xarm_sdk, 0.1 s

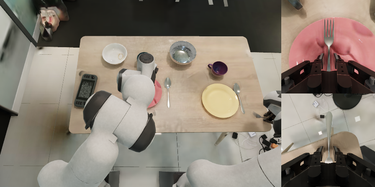R 379 -751 20, 0 0 -100, -94 34 0, 25. L 561 -13 27, -1 0 -100, -49 -87 0, 24. Camera 80 24 1094, 38 -1 -92, 1 -100 2
right.set_servo_cartesian([379.5, -750.7, 20.2, -179.9, 0.3, -109.9])
right.set_gripper_position(251)
left.set_servo_cartesian([561.0, -12.8, 27.0, 179.8, 0.4, -29.3])
left.set_gripper_position(238)

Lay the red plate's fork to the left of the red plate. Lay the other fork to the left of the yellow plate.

right.set_servo_cartesian([378.4, -750.2, 21.2, -179.9, 0.3, -110.0])
right.set_gripper_position(0)
left.set_servo_cartesian([560.9, -12.9, 27.0, 180.1, 0.1, -29.3])
left.set_gripper_position(0)
